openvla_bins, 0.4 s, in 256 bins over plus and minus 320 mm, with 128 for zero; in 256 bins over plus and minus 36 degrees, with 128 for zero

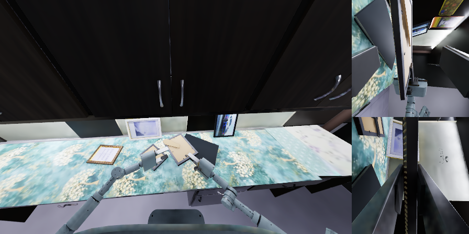R 102 286 725, -70 -44 56, -1 -78 -63, 14. L -70 262 720, 85 -24 47, 9 -80 -59, 84. Base. Camera 858, 0 -77 -64

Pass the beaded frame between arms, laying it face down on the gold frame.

128 128 128 128 128 128 0 131 129 132 137 135 117 221 128 128 128
